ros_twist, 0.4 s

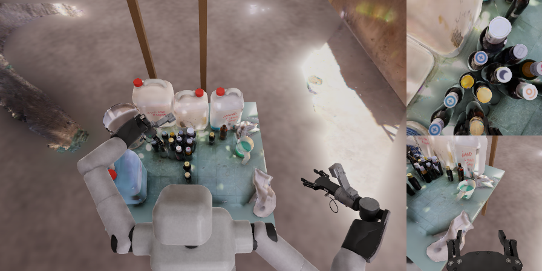R 264 -522 300, 70 42 -58, 51 -86 -2, 70. L 550 209 111, 12 -18 -98, -83 -56 0, 27. Camera -81 -38 1298, 49 0 -87, -1 -100 -1

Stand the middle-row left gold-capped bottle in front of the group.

right_twist: {linear: {x: 0.000, y: 0.000, z: 0.000}, angular: {x: 0.00, y: 0.00, z: 0.00}}
right_gripper: {position: 0.070}
left_twist: {linear: {x: -0.134, y: -0.047, z: 0.003}, angular: {x: 0.01, y: 0.00, z: -0.18}}
left_gripper: {position: 0.000}
